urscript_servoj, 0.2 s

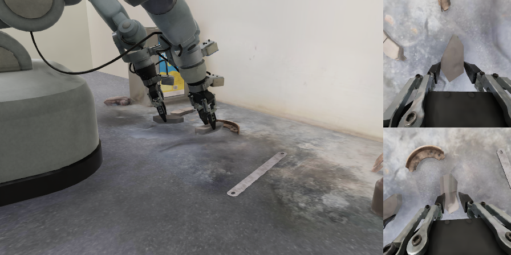R joints -48 53 -28 95 84 -30 53, 383 -150 68, 33 2 -94, 5 -100 0, 35. L joints 20 -56 73 -94 -91 21 -44, 332 52 49, 28 -16 -95, -50 -87 0, 53. Camera -154 -906 382, 50 80 -33, 85 -53 -1
servoj([-0.8456, 0.9284, -0.4922, 1.6541, 1.4658, -0.5313, 0.9286]) # right
rq_move(168) # right
servoj([0.3559, -0.9712, 1.2760, -1.6330, -1.5797, 0.3622, -0.7713]) # left
rq_move(121) # left

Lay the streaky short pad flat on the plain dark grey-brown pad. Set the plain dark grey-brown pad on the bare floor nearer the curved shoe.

servoj([-0.8138, 0.9131, -0.5350, 1.6579, 1.4954, -0.5053, 0.9316]) # right
rq_move(255) # right
servoj([0.3826, -1.0241, 1.2287, -1.5980, -1.6824, 0.2723, -0.8824]) # left
rq_move(225) # left
